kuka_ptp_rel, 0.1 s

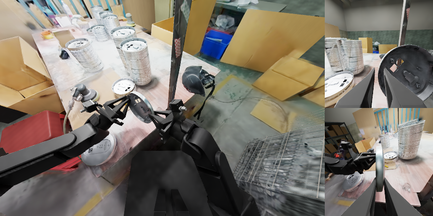R joints 15 -1 30 -132 -16 14 46, 363 64 165, 60 78 -17, 74 -62 -25, 17. L joints 5 -64 -52 125 45 16 26, 435 177 161, 76 -63 15, -64 -77 0, 21. Torso joints 140. Base. Camera 215 27 461, 51 1 -86, -1 -100 -1

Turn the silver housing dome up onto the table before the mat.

R: GRIP(9.1)
L: PTP_REL {A1 0.01, A2 0.03, A3 0.00, A4 0.06, A5 -0.16, A6 0.00, A7 0.02}
L: GRIP(24.4)
